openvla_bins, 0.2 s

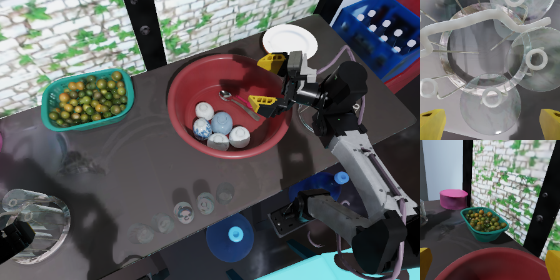R 115 -142 550, -96 -26 7, 27 -92 29, 93. L -490 250 554, -25 11 96, 80 -54 27, 77. Camera 808, 0 -41 -91

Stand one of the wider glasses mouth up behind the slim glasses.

128 128 128 128 128 128 254 129 135 143 125 132 126 213
